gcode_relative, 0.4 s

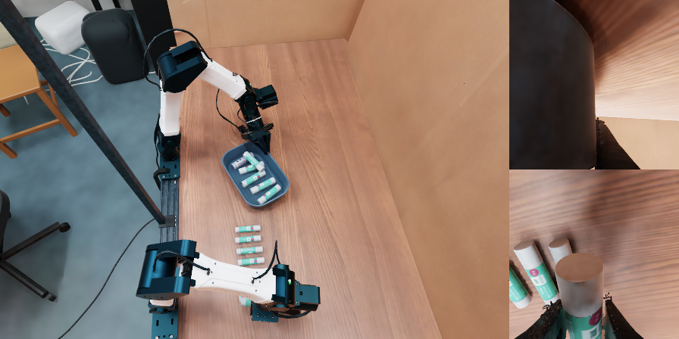R 264 -286 72, -18 4 -98, -16 -99 -1, 22. L 342 208 58, 28 -70 -66, 87 47 -13, 4. Camera 242 -423 1034, 5 50 -87, 99 -10 -1

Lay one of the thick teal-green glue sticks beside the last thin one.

T1 G91 G1 X-0.1 Y2.2 Z-35.0 A0.5 B0.0 C1.1 S16.5
T2 G91 G1 X0.0 Y0.0 Z0.0 A0.0 B0.0 C0.0 S0.0
